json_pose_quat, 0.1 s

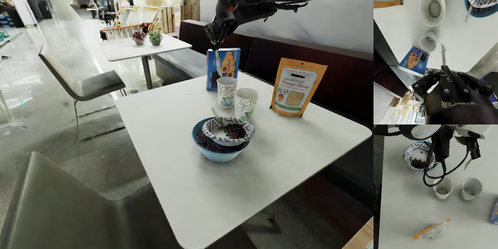R 657 38 262, 44 -2 -90, -9 99 -7, 10. Camera 121 441 422, 71 -37 -60, -48 -88 -4
{"arm": {"position": [0.657, 0.038, 0.262], "rotation": [0.225, -0.053, 0.973, -0.022], "gripper": 0.010}}

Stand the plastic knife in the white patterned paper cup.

{"arm": {"position": [0.660, 0.003, 0.260], "rotation": [0.264, -0.026, 0.964, -0.016], "gripper": 0.000}}
